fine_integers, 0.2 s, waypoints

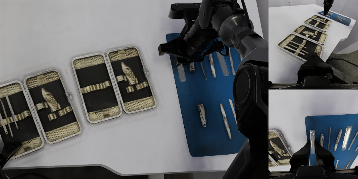R 372 -338 18, 0 1 -100, 8 -100 -1, 13. L 171 29 18, 49 -63 -60, -73 -68 11, 0. Camera 2 -13 851, 32 -23 -92, -6 -97 22
37215,-33812,1769,-31334,-1304,-70,1297,17111,2930,1764,22922,-9219,10651,0

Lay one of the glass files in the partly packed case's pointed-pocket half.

36212,-30776,4693,-31327,-1850,-185,0,16916,3454,904,23343,-9283,10296,0
